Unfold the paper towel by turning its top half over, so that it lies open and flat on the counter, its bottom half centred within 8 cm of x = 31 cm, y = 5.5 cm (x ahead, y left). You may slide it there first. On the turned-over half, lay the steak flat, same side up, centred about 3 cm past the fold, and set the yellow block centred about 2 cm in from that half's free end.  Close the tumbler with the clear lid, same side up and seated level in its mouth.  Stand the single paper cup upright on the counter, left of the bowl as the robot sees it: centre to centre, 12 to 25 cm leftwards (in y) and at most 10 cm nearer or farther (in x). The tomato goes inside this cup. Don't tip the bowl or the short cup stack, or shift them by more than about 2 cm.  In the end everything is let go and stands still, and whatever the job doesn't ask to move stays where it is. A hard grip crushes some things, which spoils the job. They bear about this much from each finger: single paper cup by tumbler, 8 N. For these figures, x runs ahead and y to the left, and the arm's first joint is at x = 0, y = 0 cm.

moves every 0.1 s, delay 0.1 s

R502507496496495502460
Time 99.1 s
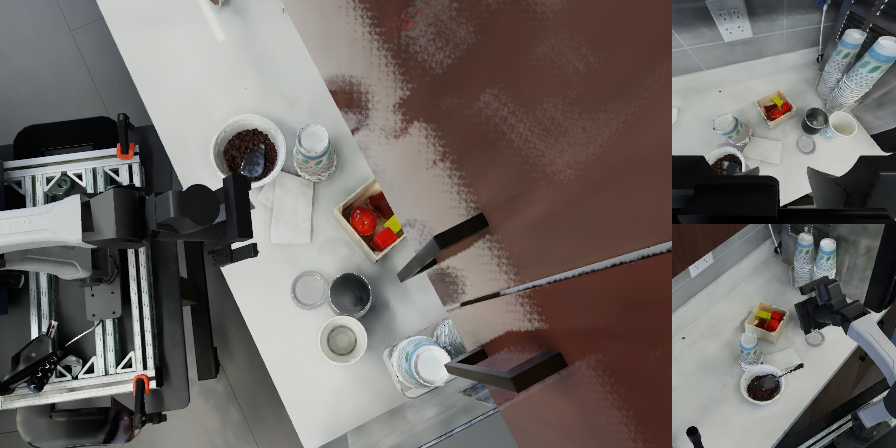C580 R467755295575566510511502401073

R505514492492491503460
R510530484484481507464
R514546479477472511485
R518565473469463516506
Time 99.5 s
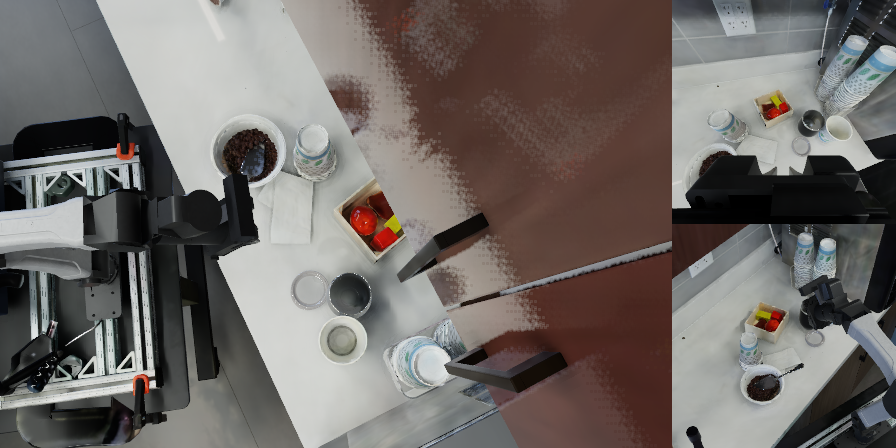C580 R470760289571570510526487404025

R519576470464456518500
R518581467462452520500
R517583465461449520500
R516578466462450519500
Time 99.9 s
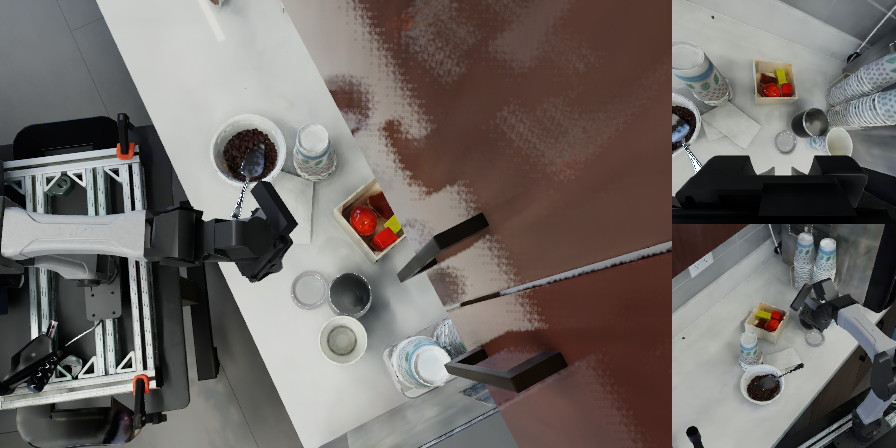C580 R477781280553584509566466433025

R515572466463452517500
R512559471469460514500
R509549473473468512500
R504534480482479508500
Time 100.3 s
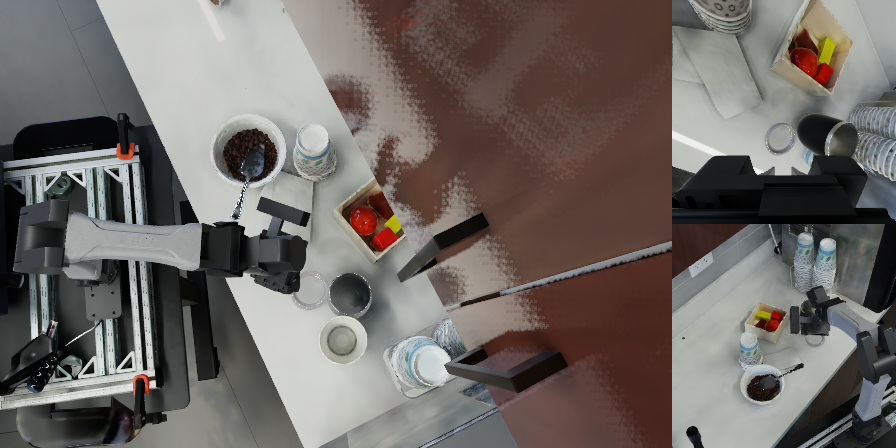C580 R481795275541591504587462469025

R499524487488487506500
R495519491493493506500
R492519494496497506500
R491520495497498507500
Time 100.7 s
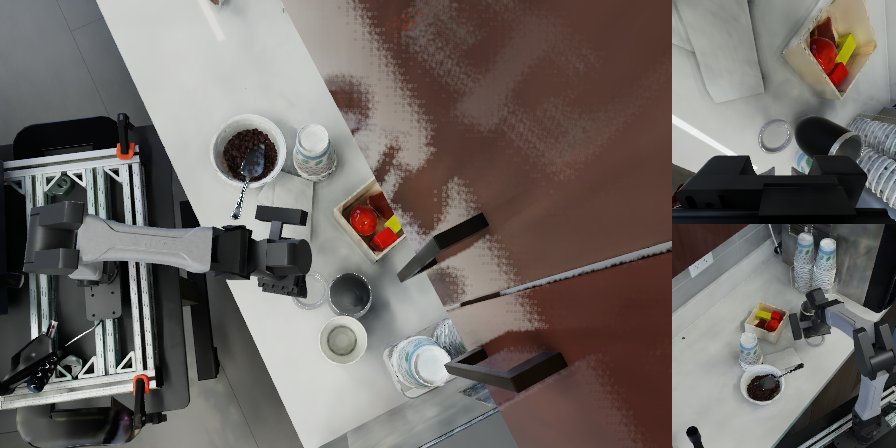C580 R483796273541591500590459482025

R490520495498499507500
R490519496498500506500
R492514497499500505500
R496506499
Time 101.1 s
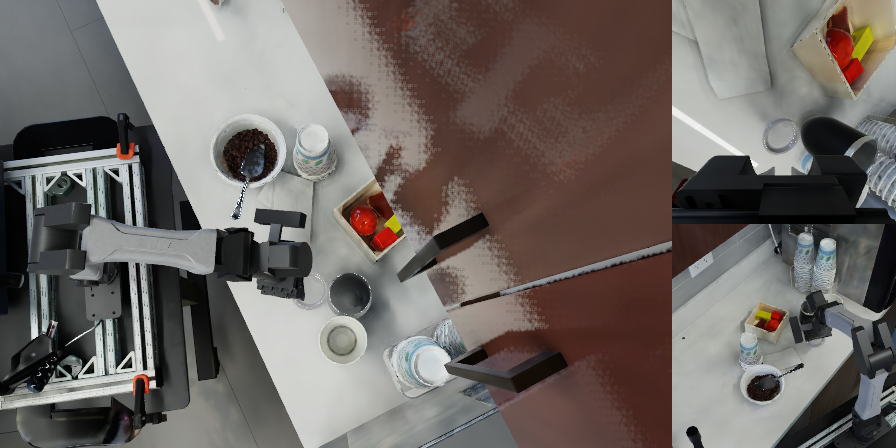C580 R481801271536593499592464483025

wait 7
R500501502
R500503504500499501500
R500503506
R499505508500498502500
R499507509
R499507509
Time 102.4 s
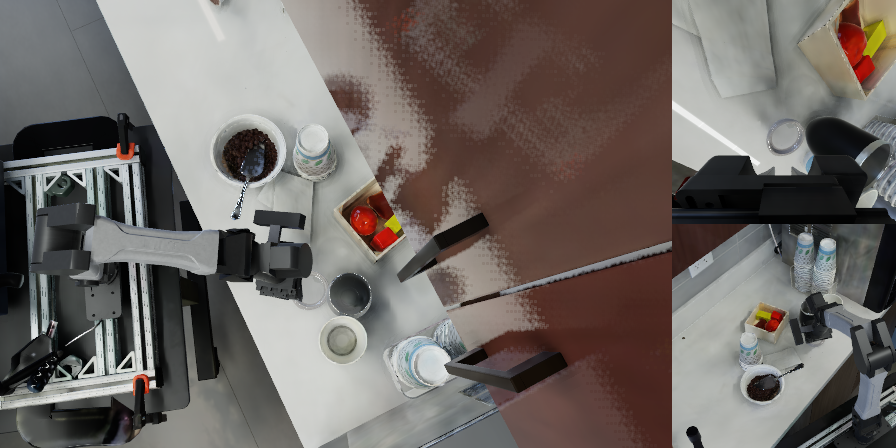C580 R480802271535594499592465483025

R499508511500498503500
R499509512500497503500
R499508512500497503500
R498507512500498502500
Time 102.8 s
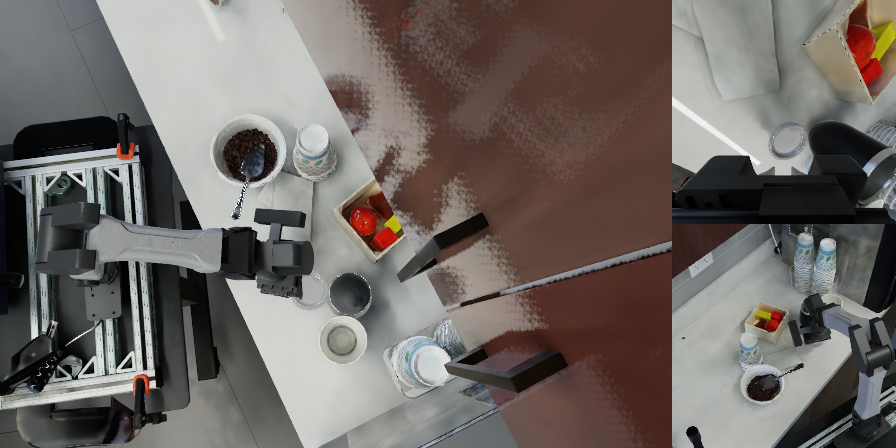C580 R480804273533594499593467485025

R498507512500497502500
R498508511500498502500
R497510511501498503500
R497512510501498504500
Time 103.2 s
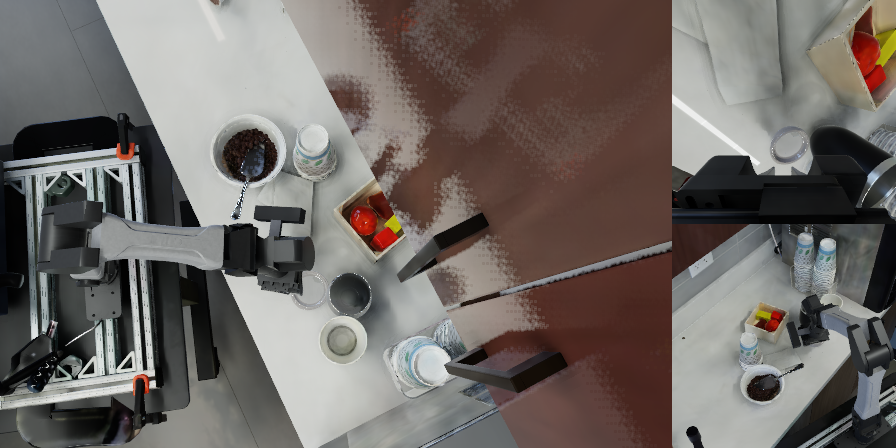C580 R480805274532595500594468487025

R497511510500498503500
R497511510500498504500
R497511509501498503500
R497511508500499503500
